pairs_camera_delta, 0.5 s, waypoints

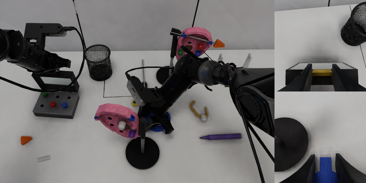R 12 101 698, -55 71 44, -44 -70 56, 30. L -256 -74 685, 6 10 99, 99 9 -7, 30. Camera 623, -1 -62 -78

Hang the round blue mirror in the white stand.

R: position x=+0 y=+0 z=+0 rotation rx=+0.1 ry=+0.0 rz=+0.0 grip=-1 | L: position x=+2 y=-5 z=+15 rotation rx=-0.7 ry=-0.1 rz=-0.9 grip=-3
